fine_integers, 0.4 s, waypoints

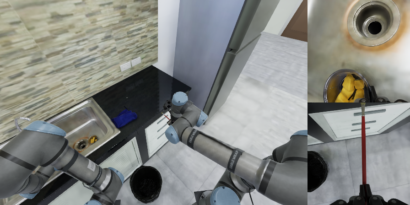R 456 -160 88, 17 -4 -98, 46 -88 11, 5. L 397 692 -138, 31 10 -95, -53 -81 -26, 6. Camera -53 5 872, 68 -3 -73, -8 -100 -3
45565,-16035,8808,29635,7452,2409,475,39687,69170,-13785,-27923,8746,-4026,580

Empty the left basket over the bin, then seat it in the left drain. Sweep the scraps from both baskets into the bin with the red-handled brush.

45116,-15412,3738,29408,9398,-297,44,39689,69181,-13777,-27910,8745,-4027,0
